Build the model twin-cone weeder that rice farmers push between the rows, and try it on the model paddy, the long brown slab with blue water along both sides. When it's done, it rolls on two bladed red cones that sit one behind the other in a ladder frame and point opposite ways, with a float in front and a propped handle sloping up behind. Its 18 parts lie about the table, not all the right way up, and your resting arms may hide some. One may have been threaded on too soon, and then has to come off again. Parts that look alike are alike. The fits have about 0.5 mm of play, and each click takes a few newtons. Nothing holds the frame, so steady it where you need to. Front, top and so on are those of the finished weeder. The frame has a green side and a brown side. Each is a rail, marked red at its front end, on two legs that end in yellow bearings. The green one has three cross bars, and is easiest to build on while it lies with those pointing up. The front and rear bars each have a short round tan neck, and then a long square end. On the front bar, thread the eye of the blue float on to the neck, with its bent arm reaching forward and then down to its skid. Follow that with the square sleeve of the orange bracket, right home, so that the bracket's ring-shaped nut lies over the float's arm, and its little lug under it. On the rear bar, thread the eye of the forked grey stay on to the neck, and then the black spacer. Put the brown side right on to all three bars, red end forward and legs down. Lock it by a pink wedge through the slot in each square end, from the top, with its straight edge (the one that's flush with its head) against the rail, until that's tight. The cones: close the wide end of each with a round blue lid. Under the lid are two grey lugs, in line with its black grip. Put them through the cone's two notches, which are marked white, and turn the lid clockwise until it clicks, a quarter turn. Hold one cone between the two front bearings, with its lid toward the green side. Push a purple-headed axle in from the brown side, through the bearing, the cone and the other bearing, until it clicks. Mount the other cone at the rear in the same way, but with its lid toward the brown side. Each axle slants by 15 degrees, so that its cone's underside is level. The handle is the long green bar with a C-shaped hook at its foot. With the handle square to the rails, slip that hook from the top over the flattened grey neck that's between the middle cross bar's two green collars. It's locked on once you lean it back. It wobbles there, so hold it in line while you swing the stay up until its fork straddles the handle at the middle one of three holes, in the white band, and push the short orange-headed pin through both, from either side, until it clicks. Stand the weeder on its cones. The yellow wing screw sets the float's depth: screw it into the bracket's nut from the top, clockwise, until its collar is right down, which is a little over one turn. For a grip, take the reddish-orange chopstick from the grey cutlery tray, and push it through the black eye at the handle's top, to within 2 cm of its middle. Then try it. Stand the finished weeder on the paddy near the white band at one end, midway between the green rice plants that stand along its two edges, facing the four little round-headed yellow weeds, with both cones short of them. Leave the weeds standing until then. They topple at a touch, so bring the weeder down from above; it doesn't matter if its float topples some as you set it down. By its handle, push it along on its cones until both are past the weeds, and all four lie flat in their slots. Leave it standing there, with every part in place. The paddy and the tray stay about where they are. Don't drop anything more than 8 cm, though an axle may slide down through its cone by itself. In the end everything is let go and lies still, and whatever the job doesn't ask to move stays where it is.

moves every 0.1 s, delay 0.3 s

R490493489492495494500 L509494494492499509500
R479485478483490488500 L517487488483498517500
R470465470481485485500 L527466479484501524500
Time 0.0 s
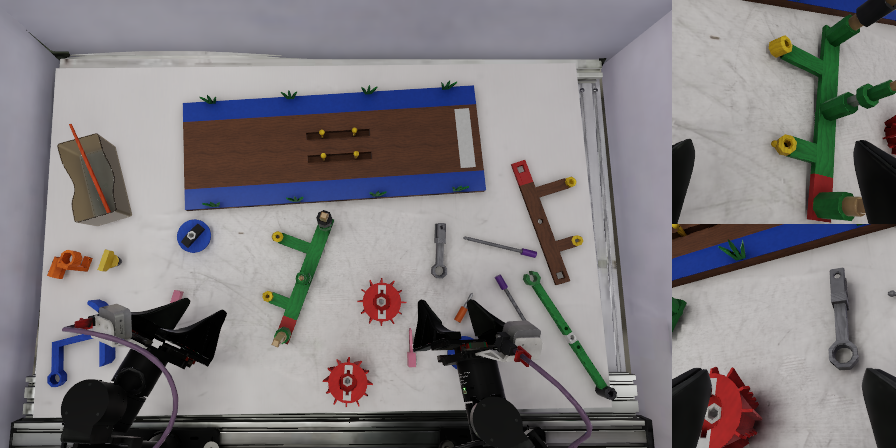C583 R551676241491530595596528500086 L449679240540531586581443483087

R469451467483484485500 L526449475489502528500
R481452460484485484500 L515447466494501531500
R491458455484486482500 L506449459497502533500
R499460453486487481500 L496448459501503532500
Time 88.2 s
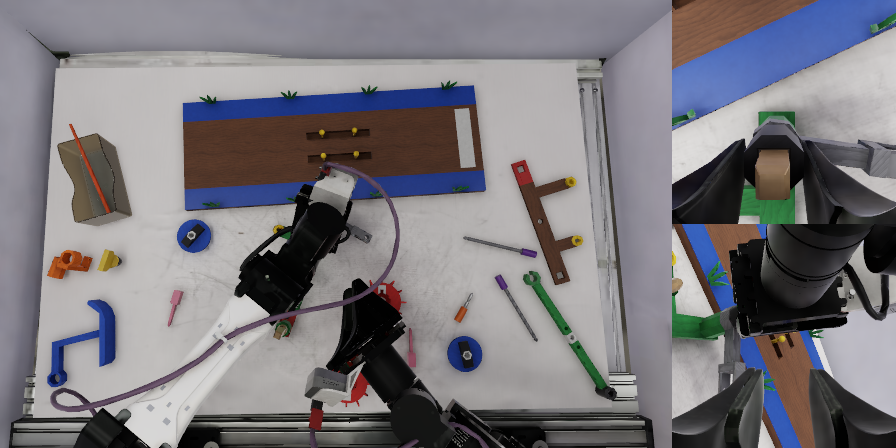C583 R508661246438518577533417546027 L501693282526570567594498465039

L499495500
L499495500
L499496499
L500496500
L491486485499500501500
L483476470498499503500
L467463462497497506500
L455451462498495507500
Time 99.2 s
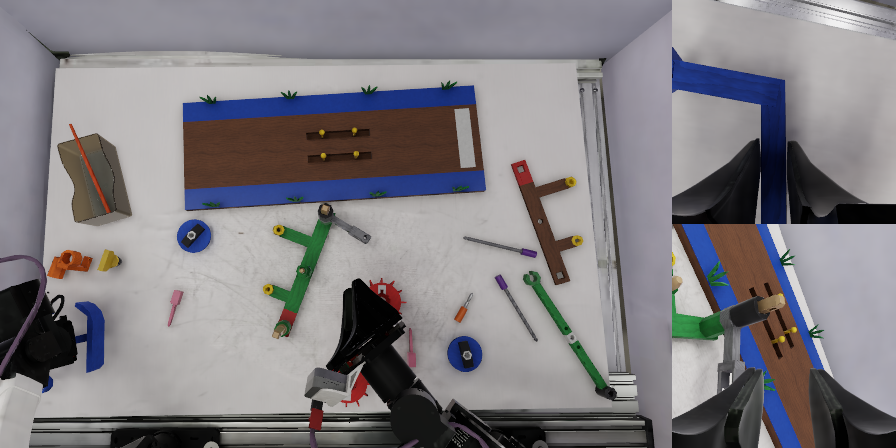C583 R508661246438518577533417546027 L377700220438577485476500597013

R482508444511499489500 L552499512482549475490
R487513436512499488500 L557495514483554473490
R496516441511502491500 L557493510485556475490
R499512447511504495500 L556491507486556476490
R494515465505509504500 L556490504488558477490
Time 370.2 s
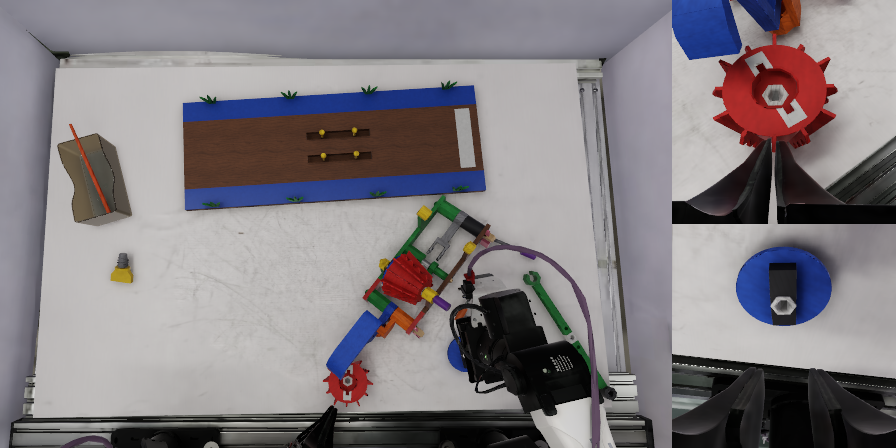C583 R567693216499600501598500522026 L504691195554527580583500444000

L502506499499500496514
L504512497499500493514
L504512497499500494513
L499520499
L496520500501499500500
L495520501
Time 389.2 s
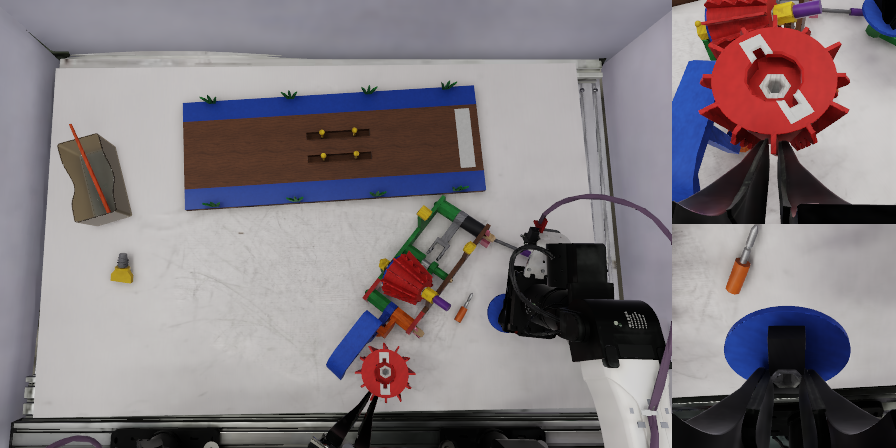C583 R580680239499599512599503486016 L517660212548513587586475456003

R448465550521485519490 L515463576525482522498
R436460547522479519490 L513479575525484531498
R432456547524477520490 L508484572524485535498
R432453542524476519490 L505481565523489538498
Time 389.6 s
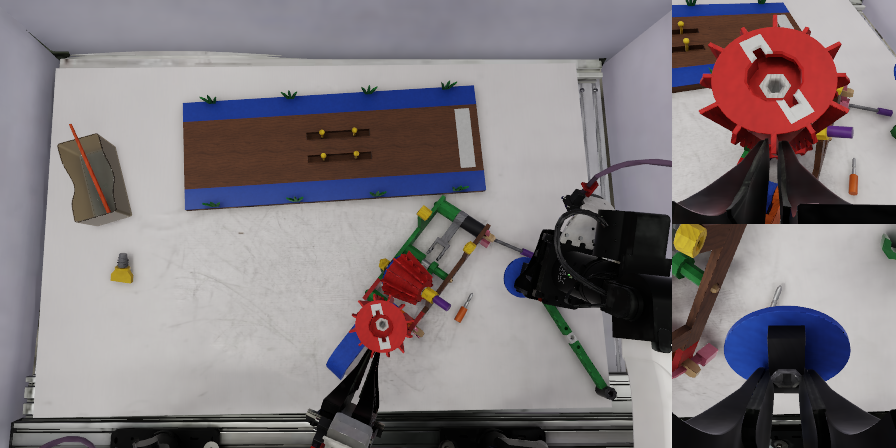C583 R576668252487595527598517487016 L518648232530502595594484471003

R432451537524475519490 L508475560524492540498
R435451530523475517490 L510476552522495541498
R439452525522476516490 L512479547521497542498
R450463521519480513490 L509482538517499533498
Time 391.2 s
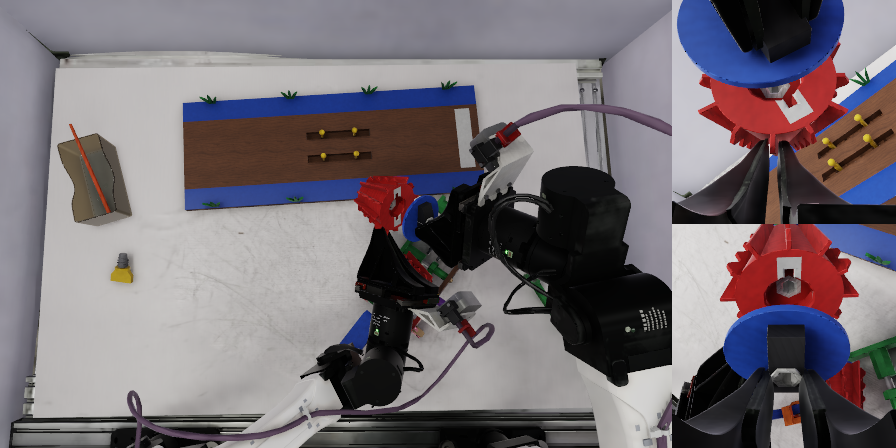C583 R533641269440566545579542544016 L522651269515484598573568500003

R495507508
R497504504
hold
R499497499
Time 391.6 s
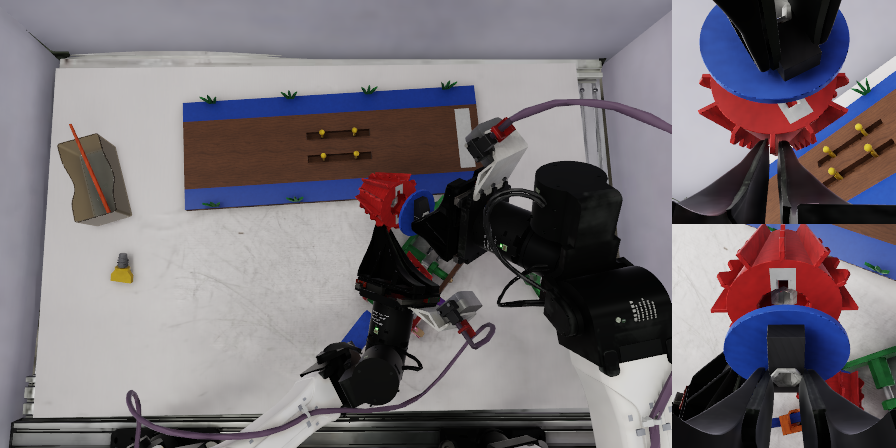C583 R532643271439565546579542545016 L522651269516484597573568499003

R499497498
R500497497
R500497498
R501497498
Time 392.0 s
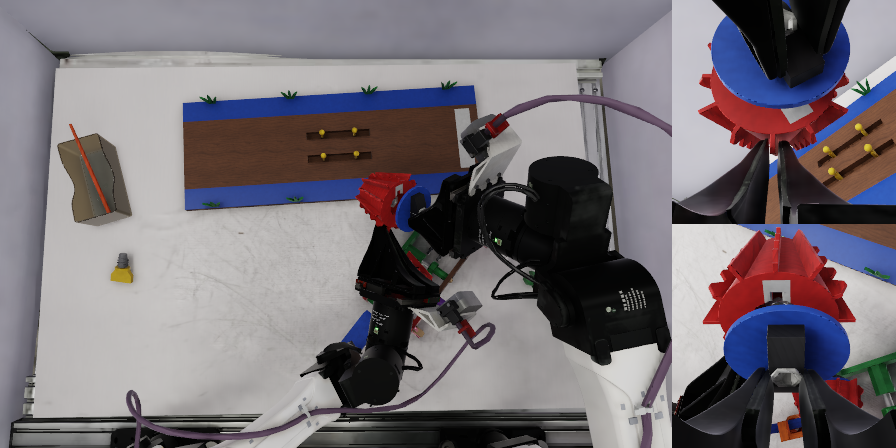C583 R531644272439564546578543545016 L522651269516484597573568499003

R501497498
R501498498
R501498498
R501498498
R501498498
R501498498
R501498498
R501498498
R501498498
R501498498
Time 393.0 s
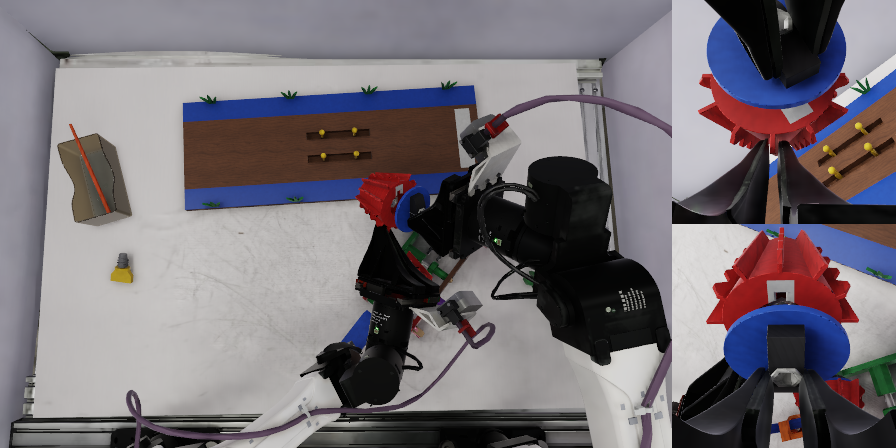C583 R531644272439564545578543545016 L522651269516484598573569499003

R498499500
R496501501
R496501502
R496501502
R498501503
R499501503
R499501503
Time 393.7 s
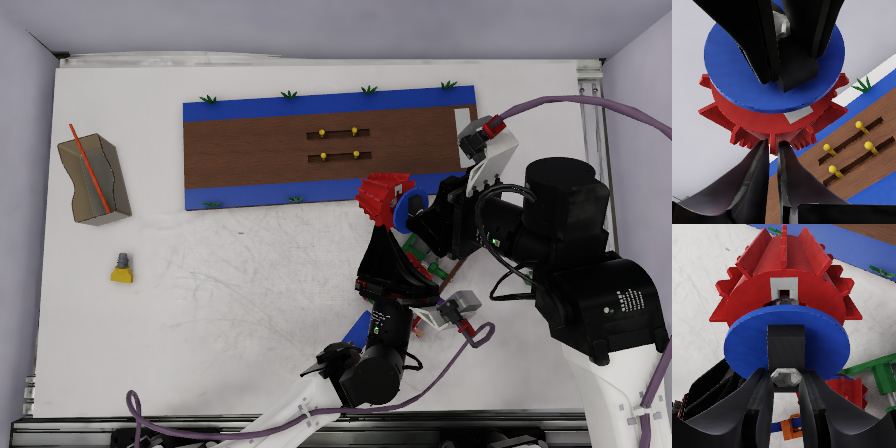C583 R530644272438565545578543545016 L522651269515484598573569499003

R499501503
R500501503
R500501503
R501501503
R501500502
hold
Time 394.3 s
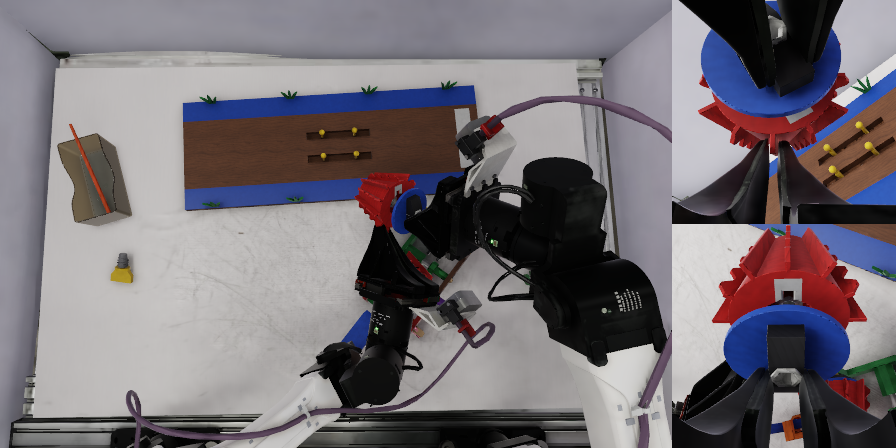C583 R530644272438564545578543545016 L522651269515484598573568500003

hold
hold
hold
R498502502
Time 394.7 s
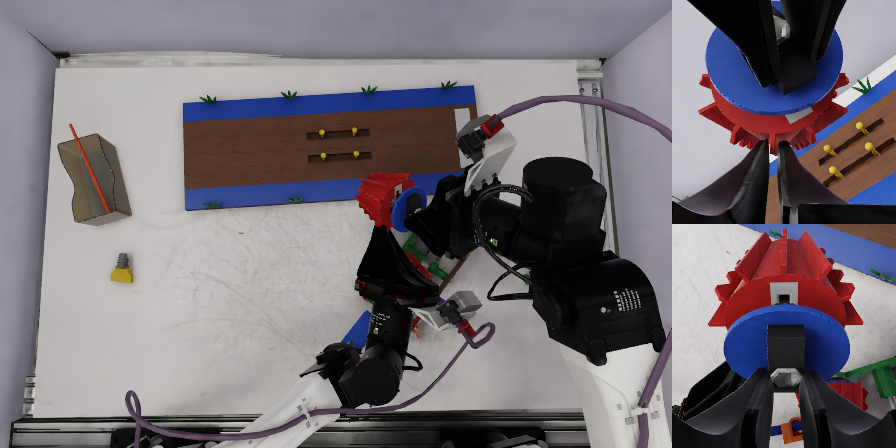C583 R530644272438564546578543545016 L522651269515484598573568500003

R495503503
R495503503
R496503503
R498504503
R500504503
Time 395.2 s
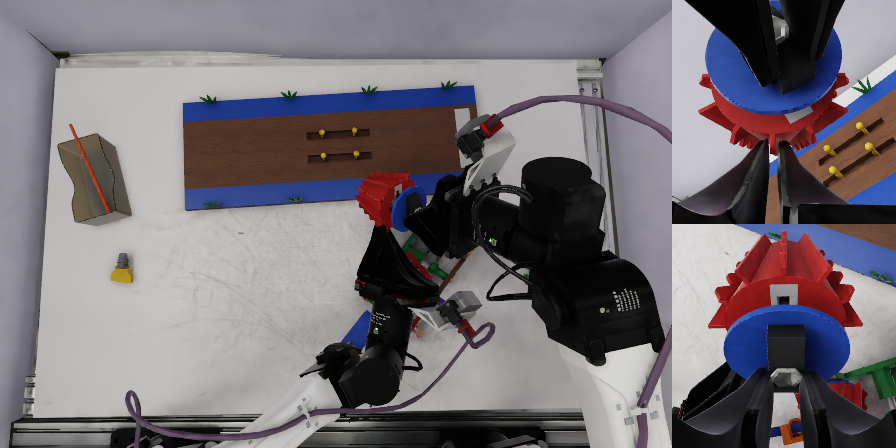C583 R529644272438564546578542546016 L522651269515484598573568500003

R500504503
R500504503
R500504502
R500504502
R500504502
R500504502
R500504502
R500504502
R500503502
hold
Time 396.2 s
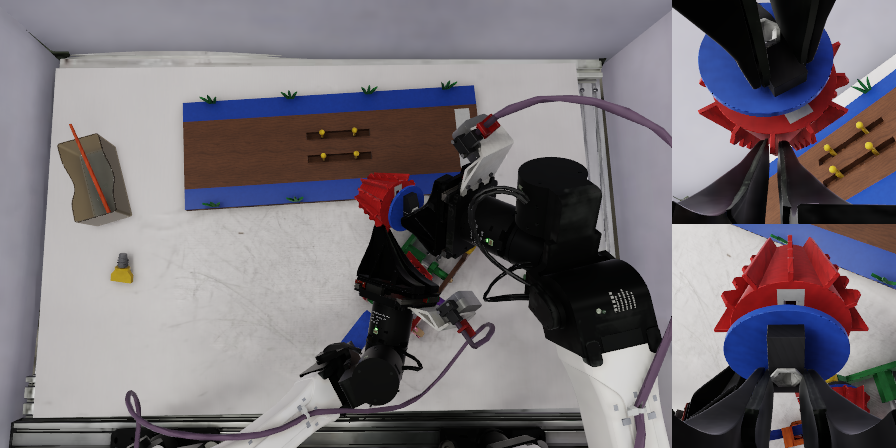C583 R529644272438564546578542546017 L522651269515484598573568500003

hold
hold
hold
hold
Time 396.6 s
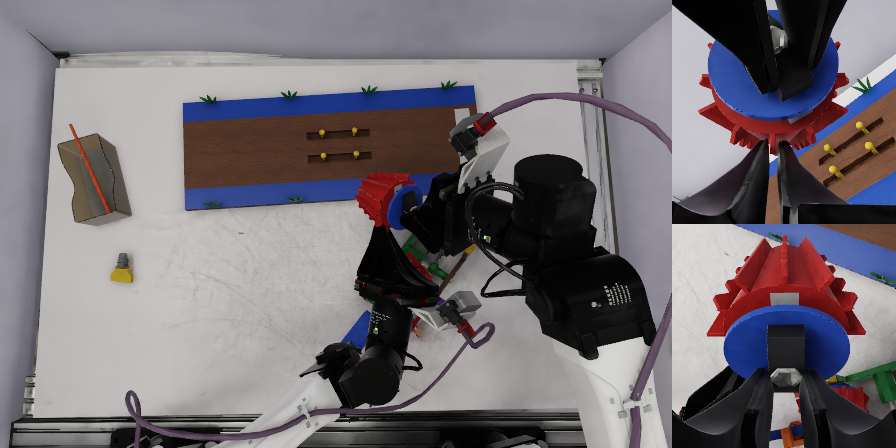C583 R529645273439565545578543545017 L522651269515484598573568500003

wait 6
R498500501
R497501503501500500490
R496502504
R495504504
R494507504
R493509504
R494509504
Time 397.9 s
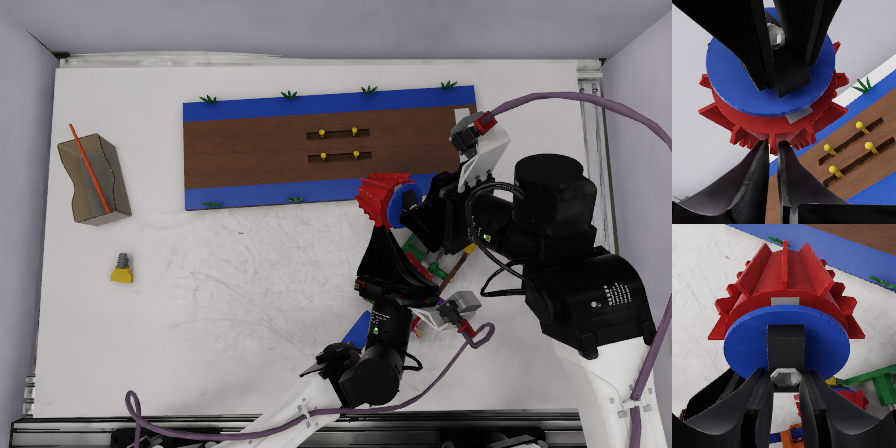C583 R529645274438564546578543545017 L522651269515484598573568500003

R495508504
R496508503 L502500500
R496507503 L502500500
R496507503 L502500500
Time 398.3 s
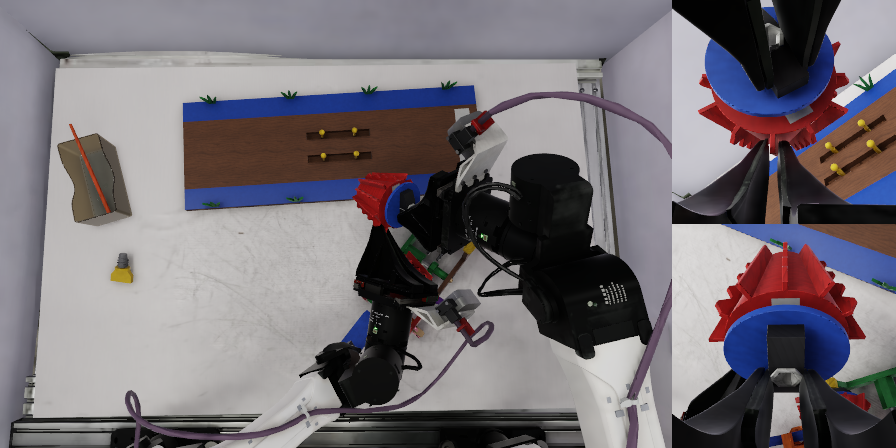C583 R528645274438564546578543546017 L521651269514485598573568500003

R496507502 L502499500
R497507502 L502499500
R498506501 L503499499
R500504501 L503499499
L502500499
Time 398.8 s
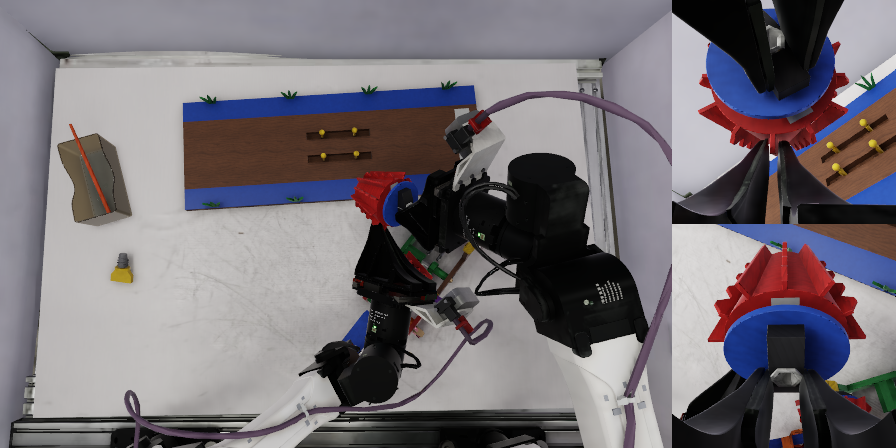C583 R527646274438564546578542546017 L521651270514485598573568501003

R502499498
R502499498
R502499498
R502499498
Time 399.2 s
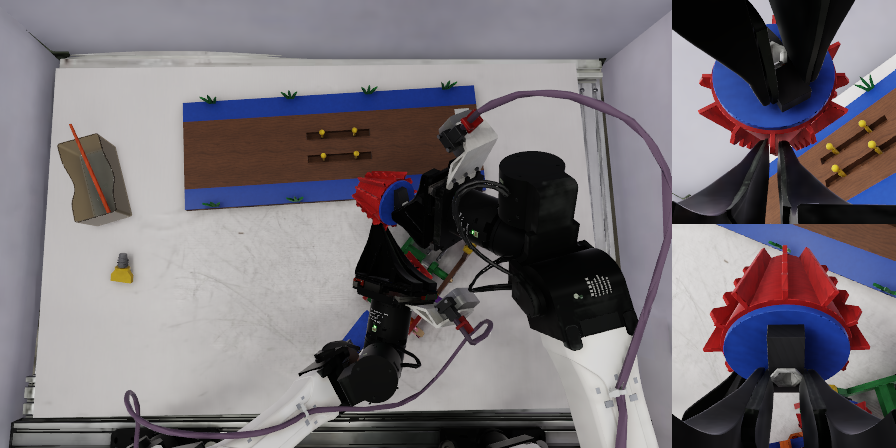C583 R526647275438564546578542546017 L521651270515485598573569500003

R502499498
R502499498
R502499498
R501499498
R501499498
R500499498
R501499498
R501499498
R501499498
R500499498
R500499498
R500498498487514511490
R499496499474527522490
R498495499467535528490
R497495500465537530490
R497495501466536530490
R497494503467536529490
R497494503467535529490
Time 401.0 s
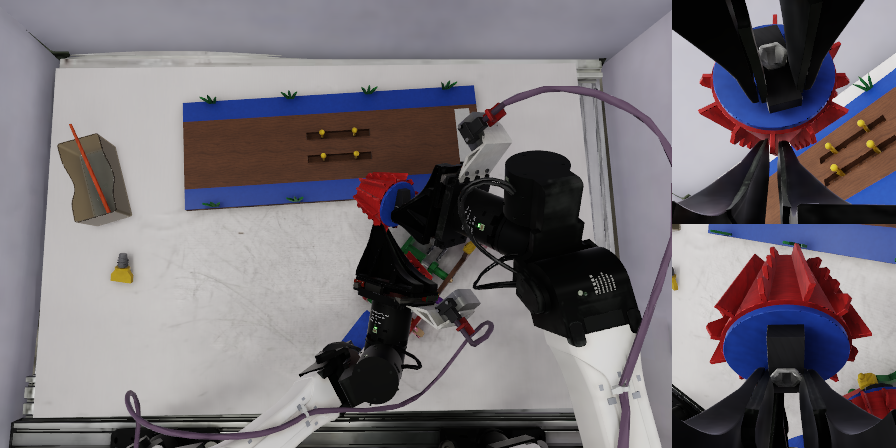C583 R526647274439565546578560518017 L522651269515485598573569500003

R497494503468535529490
R498495504470533527490
R499495504472531526490
R499496503475527522490
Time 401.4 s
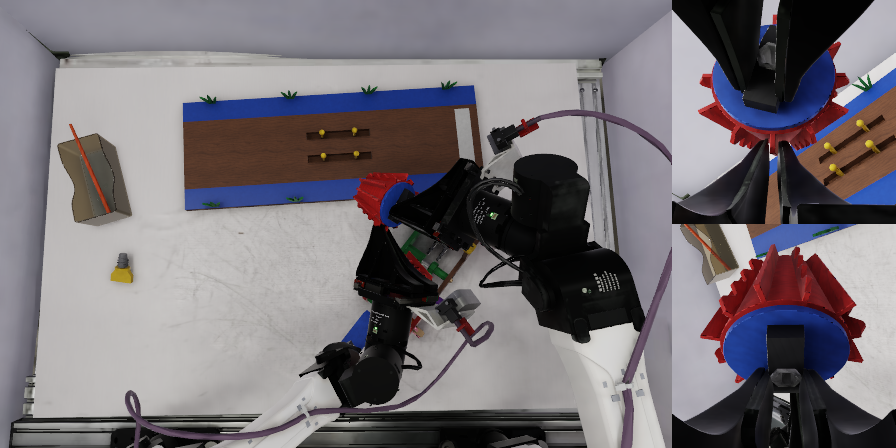C583 R526647274439565546556576466017 L522651269515485598573568500003

R499496503478524520490
R499497503482520516490
R499497502485516514490
R498497501488513512490
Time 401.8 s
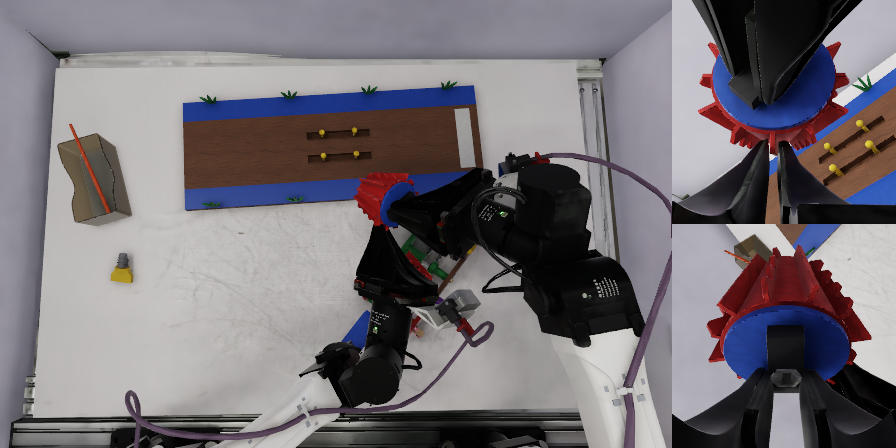C583 R526647273439565546527571435017 L522651269515485598573568500003

R497498501489512511490
R497498501491510509490
R498499500492509508490
R500500500500500500490
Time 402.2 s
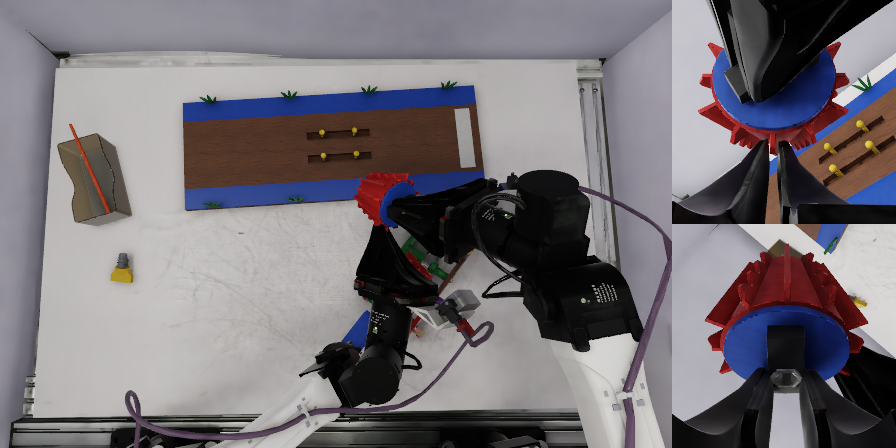C583 R526647273439565546511564424017 L522651269515485598573568500003

R500500500500500500490
hold
hold
R500500500500499500514
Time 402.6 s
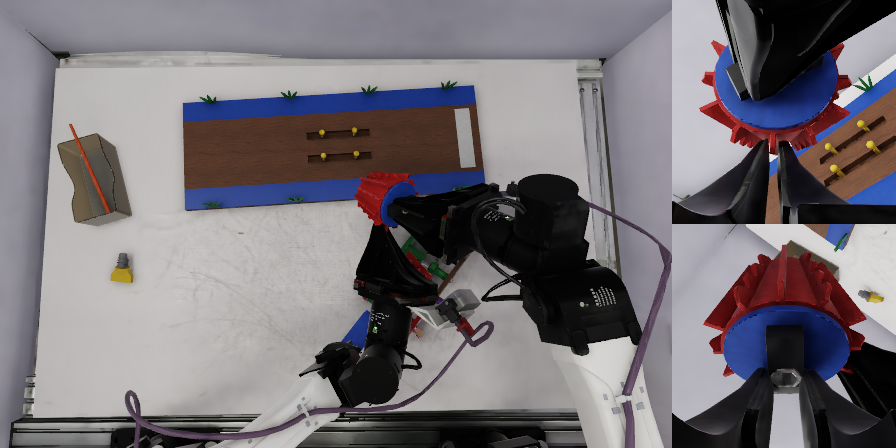C583 R526647274439564547504561421016 L522651269515485598573569500003

R500500500500499500514
R499500500500499500513
hold
R499498501 L499502501
R500498501 L499502501
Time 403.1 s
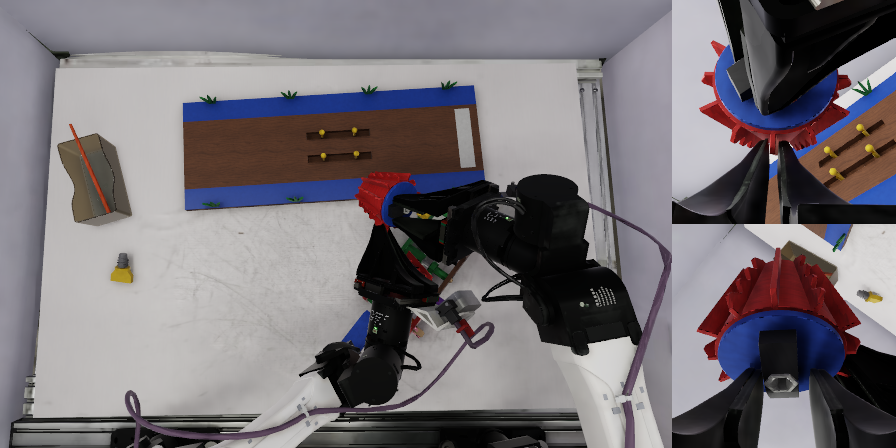C583 R526647273439565546504560420029 L522651269515483597574568500003

R499498501 L499502500
R499498501 L500502500
R499498501 L500502500
R510489488499499500500 L499502501
R521479474497497500500 L499502501
